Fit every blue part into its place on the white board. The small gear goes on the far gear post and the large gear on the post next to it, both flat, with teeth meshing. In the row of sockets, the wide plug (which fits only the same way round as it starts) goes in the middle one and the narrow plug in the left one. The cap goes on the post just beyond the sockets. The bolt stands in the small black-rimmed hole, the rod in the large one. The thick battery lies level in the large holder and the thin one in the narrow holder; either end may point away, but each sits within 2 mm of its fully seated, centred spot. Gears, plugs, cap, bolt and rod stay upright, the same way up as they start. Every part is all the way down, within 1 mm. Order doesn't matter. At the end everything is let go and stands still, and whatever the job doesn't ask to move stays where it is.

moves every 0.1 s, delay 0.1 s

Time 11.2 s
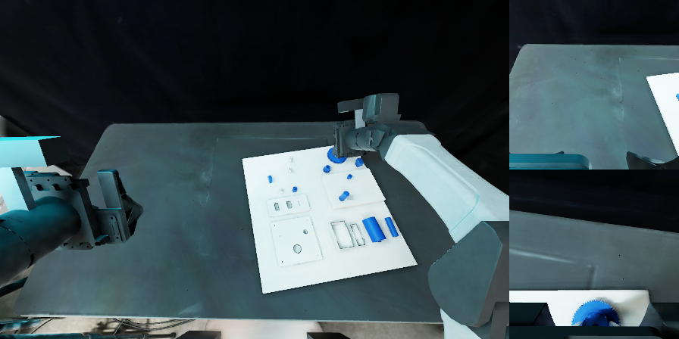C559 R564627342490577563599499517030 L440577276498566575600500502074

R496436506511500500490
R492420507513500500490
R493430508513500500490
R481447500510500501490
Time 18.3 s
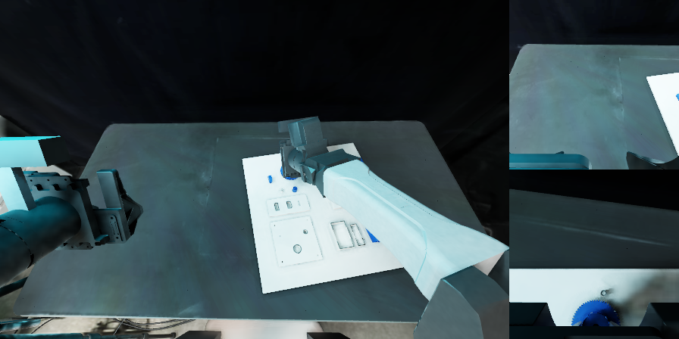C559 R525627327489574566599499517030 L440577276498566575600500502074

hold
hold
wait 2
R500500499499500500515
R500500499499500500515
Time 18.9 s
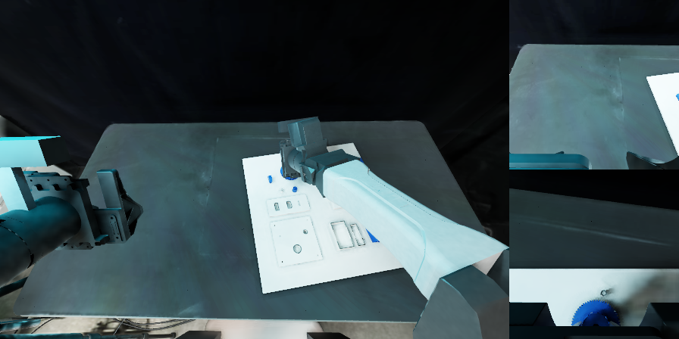C559 R525627327489575566599499517032 L440577276498566575600500502074

R500499500499500500512
R499498502
R499497503
R499495503
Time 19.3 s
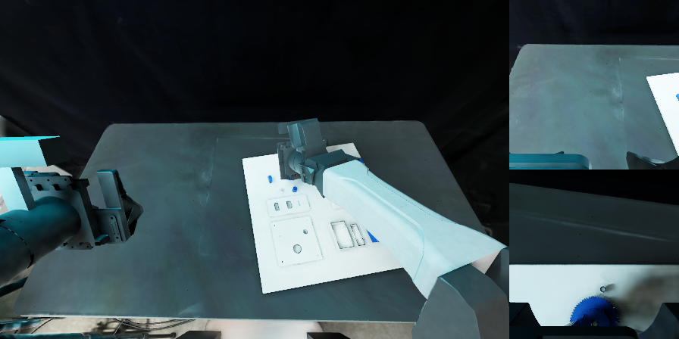C559 R525628326490576564599499517045 L440577276498566575600500502074

R499495503
R498475504505500502500
R498455505509500503500
R504441508510500503500
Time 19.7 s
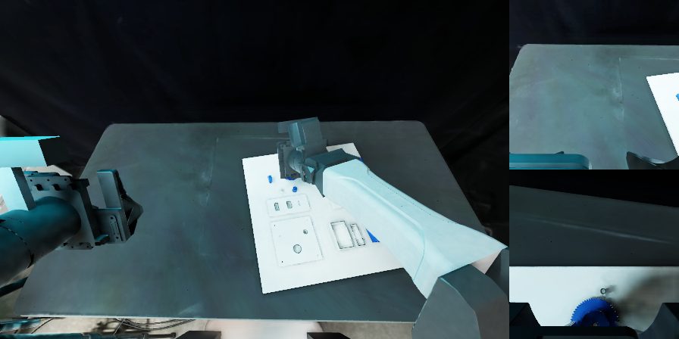C559 R525628327490575565599499517045 L440577276498566575600500502074

R510426512512500504500
R508430513512500504500
R521444509510500503500
R537463502506500501500
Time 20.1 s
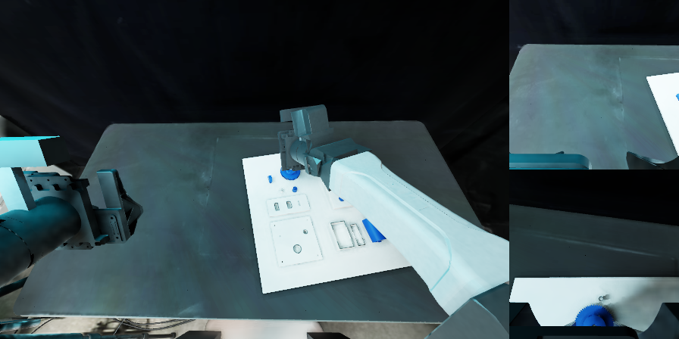C559 R526615330488571570599500516045 L440577276498566575600500502074

R545478497502499500500
R550488492500499499500
R547495488499498498500
R540498487499497498500
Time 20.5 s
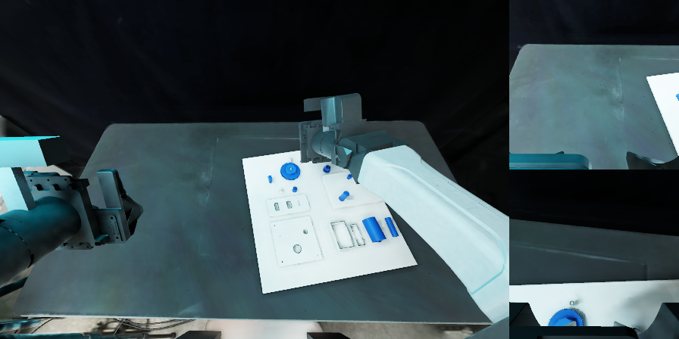C559 R541614331491572569599500513045 L440577276498566575600500502074

R532500489499496499500
R526500492500496500500
R521499494501496500500
R517499494501497500500
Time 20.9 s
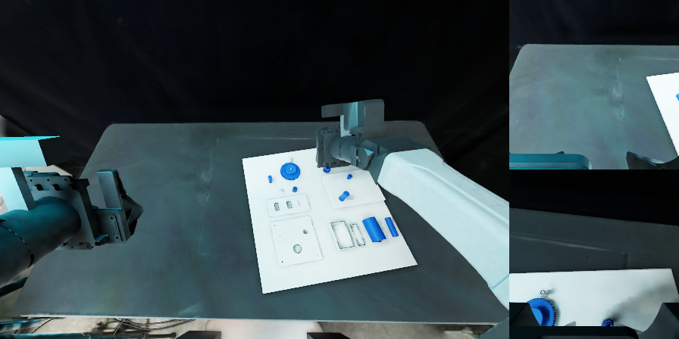C559 R550618330491574567599500514045 L440577276498566575600500502074

R511502493500497500500
R507504492
R506506492499498500500
R506508492
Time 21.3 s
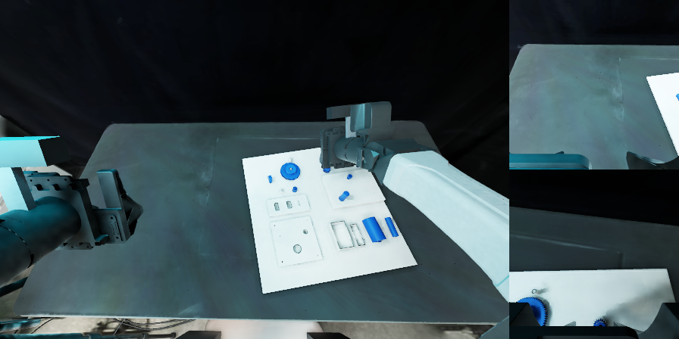C559 R551619330490573567599500515045 L440577276498566575600500502074

R506509493
R507512492498499499500
R508514491497499499500
R507513491497499499500
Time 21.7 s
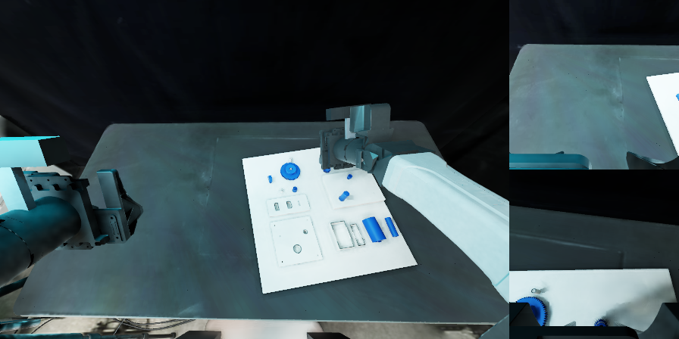C559 R551620330490573567599500516045 L440577276498566575600500502074

R507512492497499500500
R507512492497499500500
R507512492497499500500
R507512492497499499500
R507512492497499499500
R506509493
R503505496
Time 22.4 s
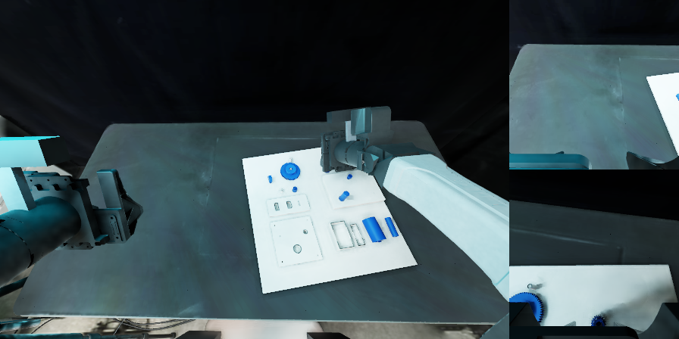C559 R553622328490575566599499516045 L440577276498566575600500502074

R501501498
hold
hold
R499498500
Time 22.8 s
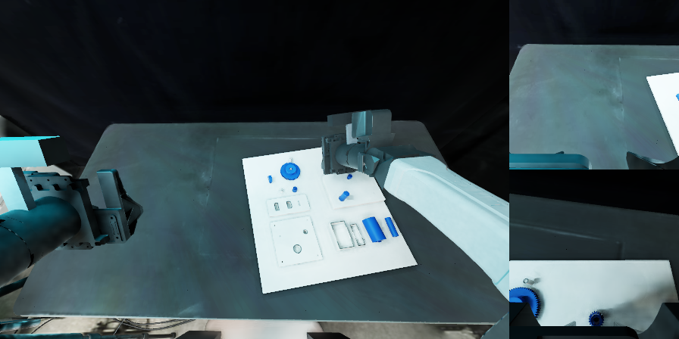C559 R553623327489575565599499517045 L440577276498566575600500502074

R499498501
R499498500
R500498500
R499498500
R499498500
R499498500
R500498501
R500498500
R500498501
R500498500
R499498501
R500498500
R500498500
R500501502500500500486
R500503504500500500486
R501506505
R501507506
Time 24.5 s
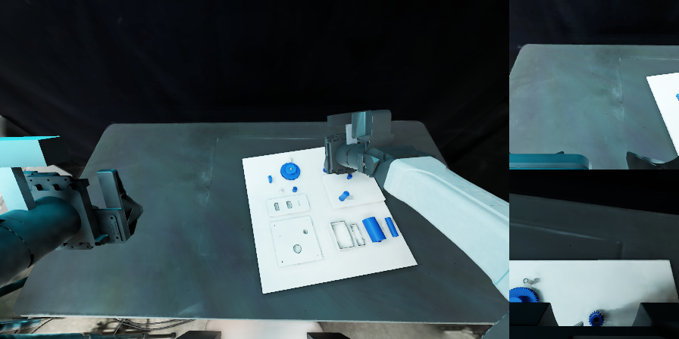C559 R553623328489575565599499517032 L440577276498566575600500502074

R500510505
R501514504
R501515503
R501516501
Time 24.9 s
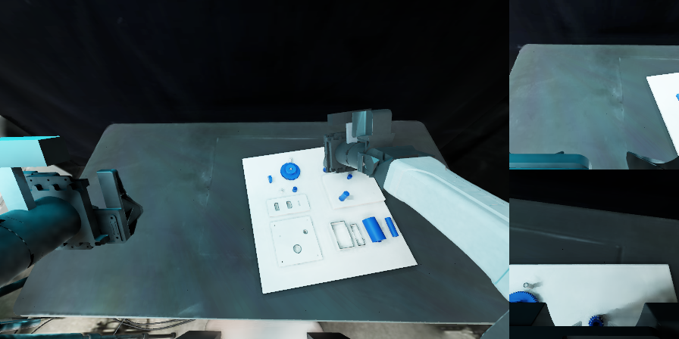C559 R553623329489573567599499517031 L440577276498566575600500502074

R501516500
R501515500
R501514500
R501513500
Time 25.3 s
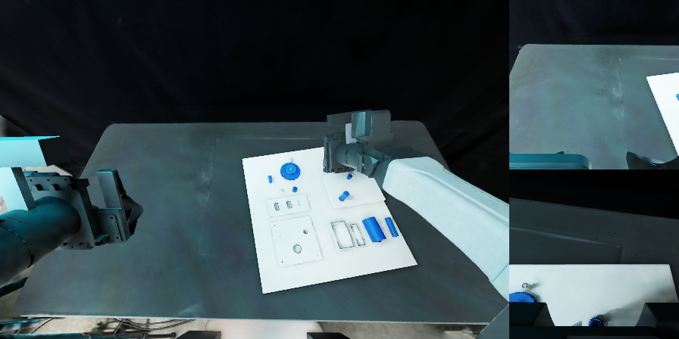C559 R553624329489574567599499517031 L440577276498566575600500502074

R501511500
R501506500
hold
R500497502
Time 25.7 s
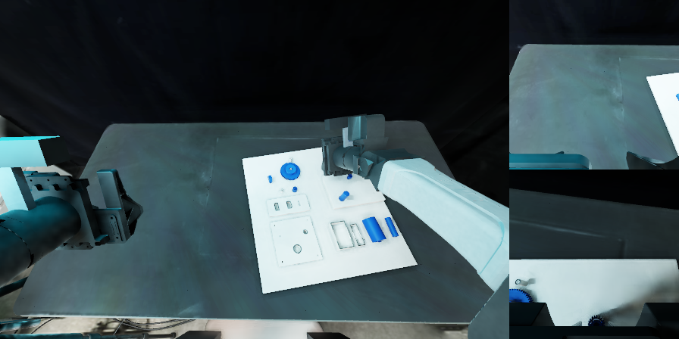C559 R553627329490576565599499517031 L440577276498566575600500502074

R500497501
R501497502
R501497502
R500497502
R500497501
R500497501
R500497501
R500497501
R500497501
R500497501
R500497501
R500497501
R500497501
R500497501
R500497501
R500497501
R500498501501500500475
R500498501501500500475
R500498501501500500489
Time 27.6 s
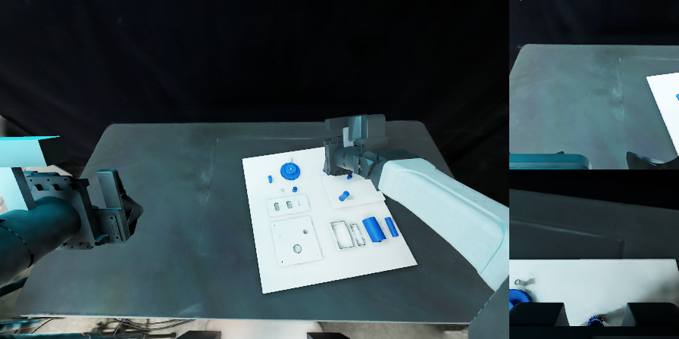C559 R553627329489576565599500517012 L440577276498566575600500502074

R500498501501500500494
R500498501500500500494
R500498500500500500494
hold
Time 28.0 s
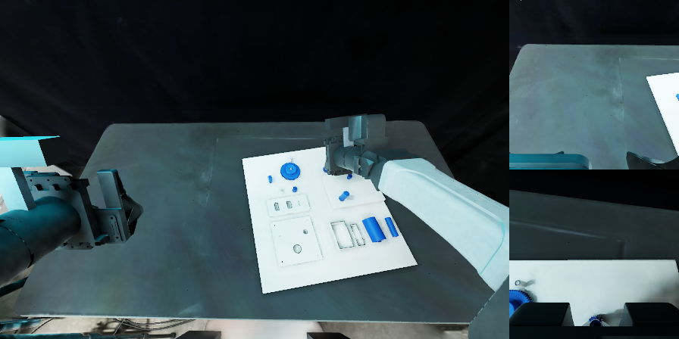C559 R553627329489575565599499517012 L440577276498566575600500502074

hold
R500480501504500501490
R500461502507500501490
R497445507510500501490
R494432512511500501490
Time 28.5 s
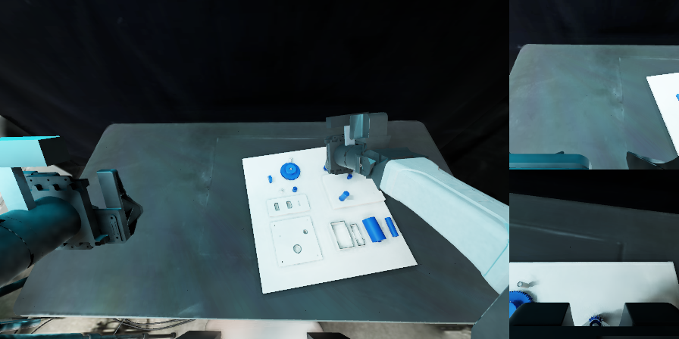C559 R553622329489574567599499517012 L440577276498566575600500502074

R480445514508500501490
R468465512504500501490
R459490508499501501490
R451509508497500500490
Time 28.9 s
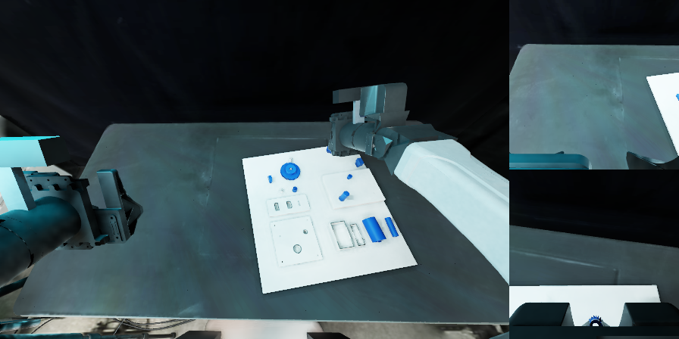C559 R548605334488568572599499517012 L440577276498566575600500502074

R455524508495501500490
R460533506493502499490
R466531506493503499490
R472521506496503499490
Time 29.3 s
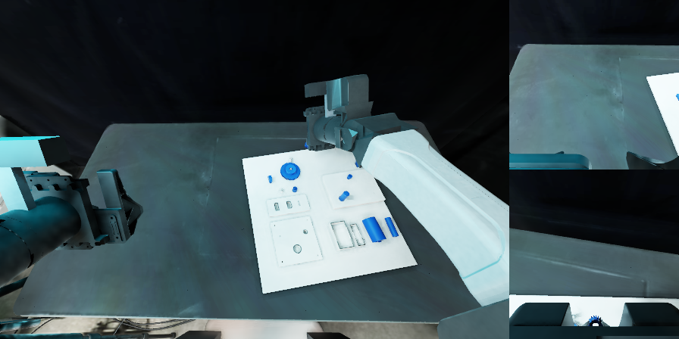C559 R534609337486570570598501519012 L440577276498566575600500502074

R476519504497503499490
R481522502497503499490
R484526500496503499490
R487529498495502498490
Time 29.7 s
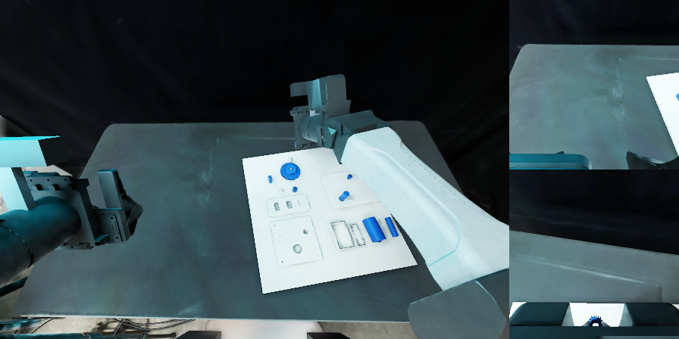C559 R528609339486569571598501518012 L440577276498566575600500502074

R490529497495502498490
R492527496495501498490
R494526495496501498490
R494527494495501498490
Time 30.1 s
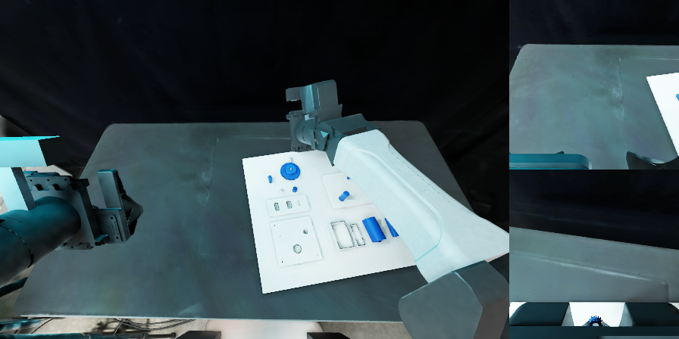C559 R527612339487570570598501517012 L440577276498566575600500502074

R495529493495501498490
R495532491494501498490
R495532491494501498490
R495533490493501497490
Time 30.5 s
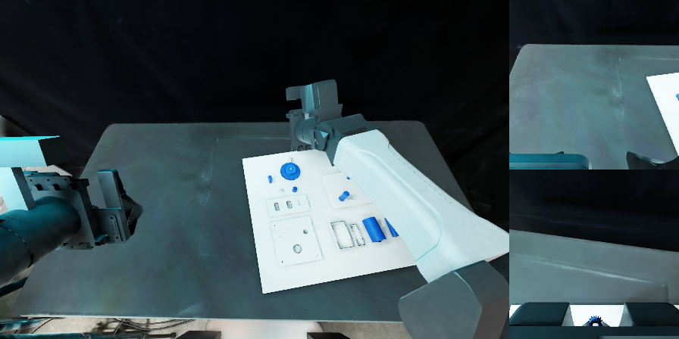C559 R527612340487570571599501517012 L440577276498566575600500502074

R495532490493501497490
R495532490493501497490
R495532490493500498490
R495532490493500498490
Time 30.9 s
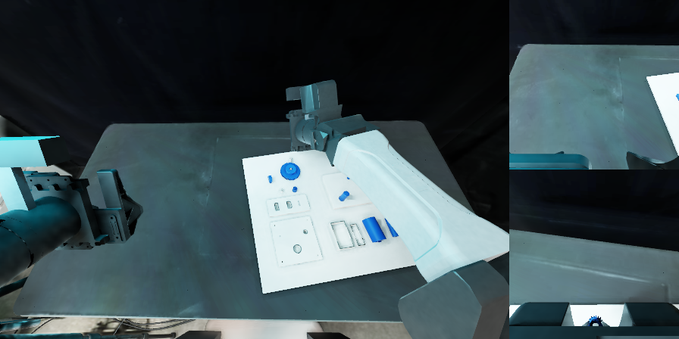C559 R527613340488570570599501517012 L440577276498566575600500502074

R496529490494500498490
R497520493496500498490
R499508498
R501498502
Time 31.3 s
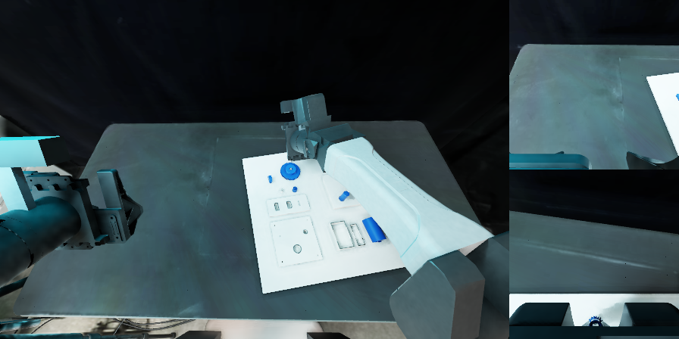C559 R526621336489575566599499517012 L440577276498566575600500502074

R501494502
R501495502
R501495501
R501495501
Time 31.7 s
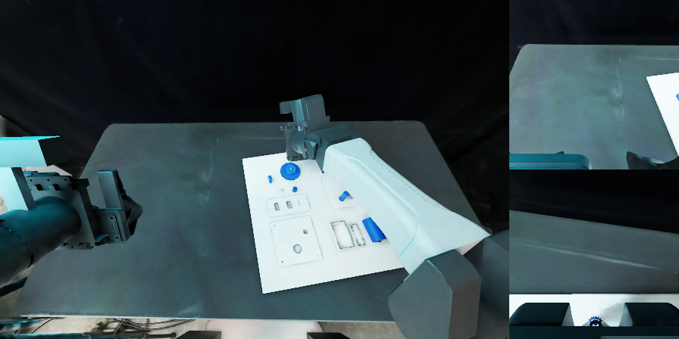C559 R526621337489574566599499517012 L440577276498566575600500502074

R501496501
R501496501
R501496501
R501496501
R500496500
R500496500
R500496500
R500496500
R500496500
R500497500
R500497500
R500500500
R499503500499500500490
R500504500
R500503501
R500502501
R499502501
R499502501
R499502501
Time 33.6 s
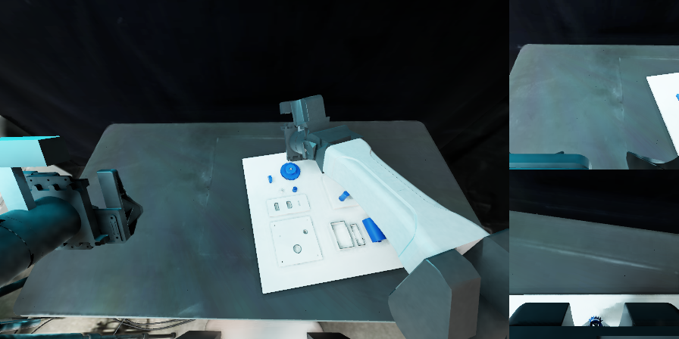C559 R526622337489574566599499517012 L440577276498566575600500502074

R499501502
R499501503
R499501503
R499503502
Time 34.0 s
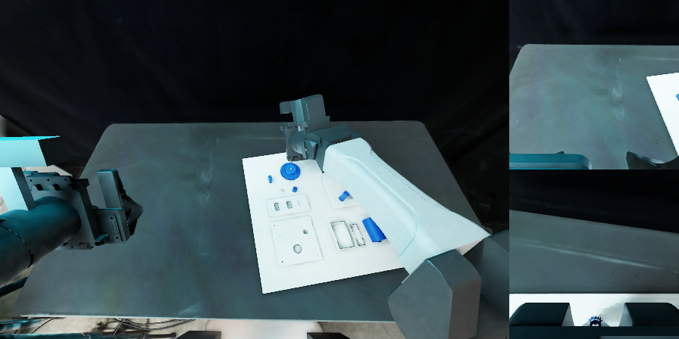C559 R526621337489574566599499517012 L440577276498566575600500502074

R499505500
R500507499
R500507499
R500505500
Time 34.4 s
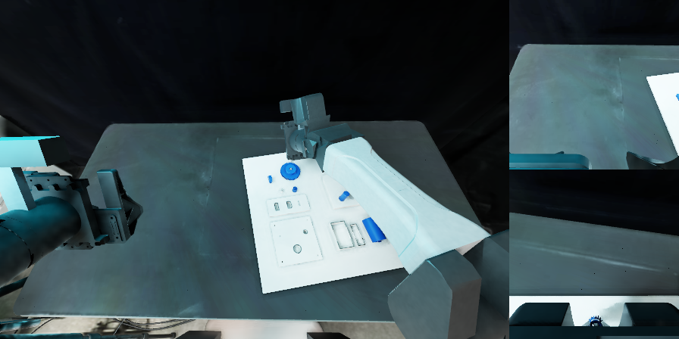C559 R526621337489574566599499517012 L440577276498566575600500502074

R500503500
hold
hold
hold
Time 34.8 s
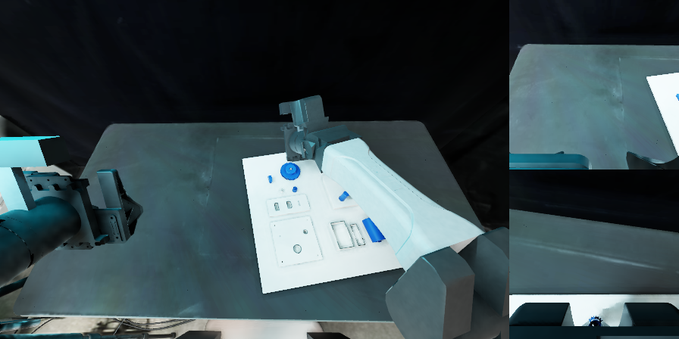C559 R526622337489575566599499517012 L440577276498566575600500502074

R500498500
hold
R500498500
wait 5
R500501499
R500503499
R501505499499500500490
R501508497
R501510497
R500513498
R500516498
R500519498497500499490
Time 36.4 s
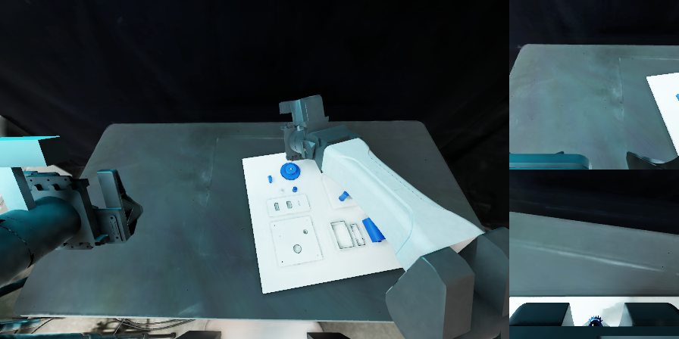C559 R525622338489573567599500517012 L440577276498566575600500502074

R501522497496500499490
R501525497496500499490
R501519498497500499490
R501518497497500499490
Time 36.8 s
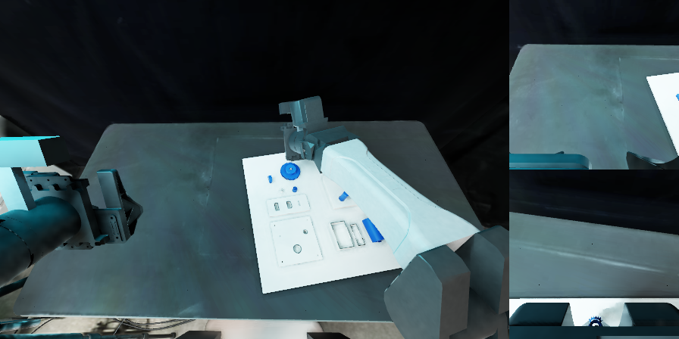C559 R525623338489573567599500517012 L440577276498566575600500502074

R501518496496500499490
R501518496496500499490
R501518496496500499490
R501518496496500499490
R501518496496500499490
R501518497496500499490
R501517496496500499490
R501517495496500499490
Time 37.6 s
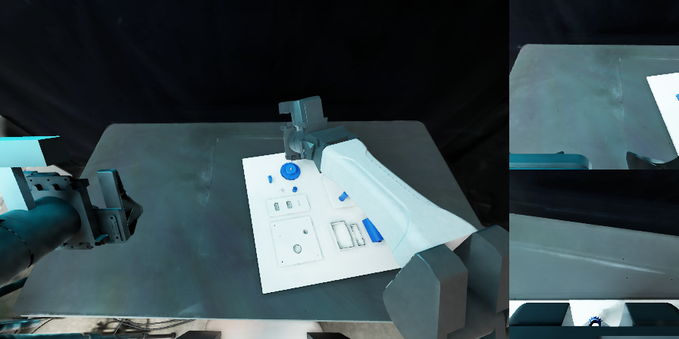C559 R525623339489573567599500517012 L440577276498566575600500502074

R502517495496500499490
R502516495496500499490
R502517491495500498490
R503517487493500498490
R504517487493500498490
R504517487493500498490
R503517488493500498490
R503517488493500498490
R504517488493500498490
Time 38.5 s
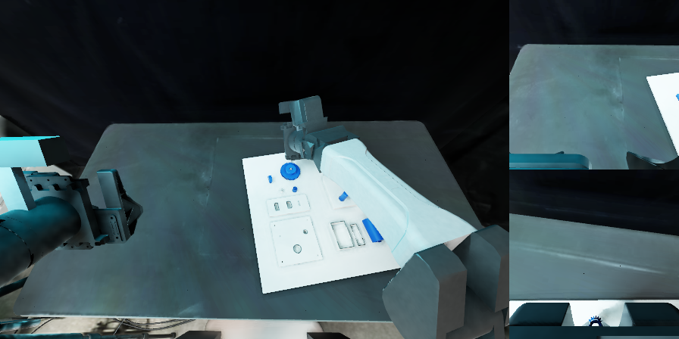C559 R525623339489574567599500516012 L440577276498566575600501502074

R504517488494500498490
R503518488494500498490
R504518487493500498490
R504520487493500498490
R503520490494500498490
R503523490494500498490
R503527489493500498490
R503529489493500498490
R503524490493500498490
R504519490494500498490
R503519490494500498490
R503520490494500498490
R503520490494500498490
R503520490494500498490
R503519490494500498490
R504520490494500498490
R504520490494500498490
R503520490494499498490
R503507491496499498490
R503494491498499499490
R502482492501499500490
R502470493503499500490
R502462492504499501490
R502453492505499501490
R502454491504500501490
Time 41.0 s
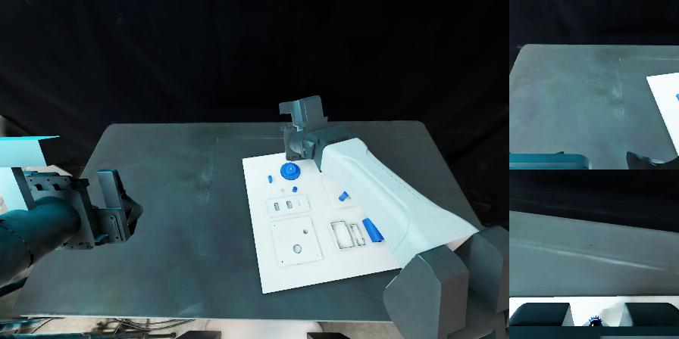C559 R526623337490575565599499516012 L440577276498566575600501502074

R502453490504500501490
R503461490503500500490
R502466495504500501490
R501467497505500501490
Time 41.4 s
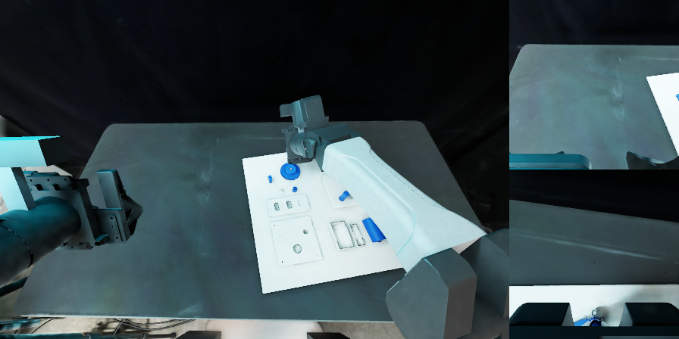C559 R527623334491578561599499516012 L440577276498566575600501502074

R501470498505500501490
R501473497504500501490
R501475497503500501490
R501478497503500501490
R501481497
R501484497502500501490
R500483497
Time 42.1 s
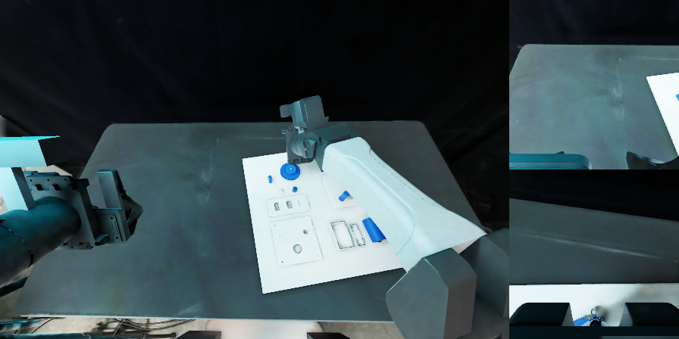C559 R527624334492579561599498516012 L440577276498566575600501502074

R499482498
R499482498
R500481498
R500481498
R499481498
R499482498
R499482498
R499483498
R499484499
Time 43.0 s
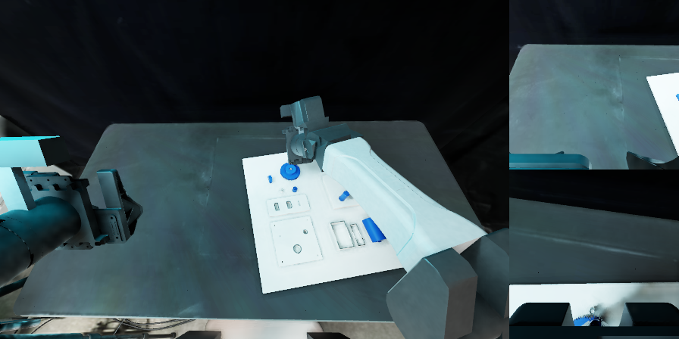C559 R528623333492579561599498515012 L440577276498566575600501502074

R499487500
R498492502
R500498503
R500501503
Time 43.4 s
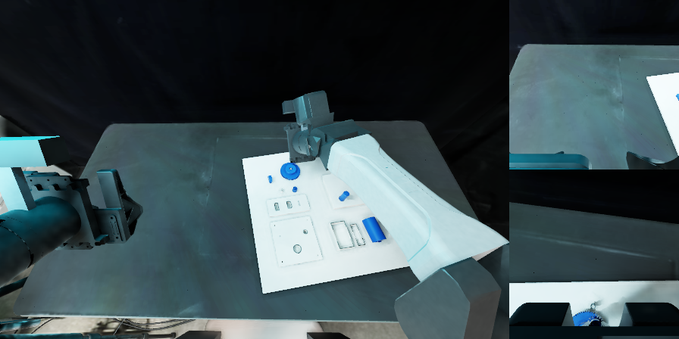C559 R527619332491578562599499516012 L440577276498566575600501502074

R500501503
R500501502
R501501502
R501501501
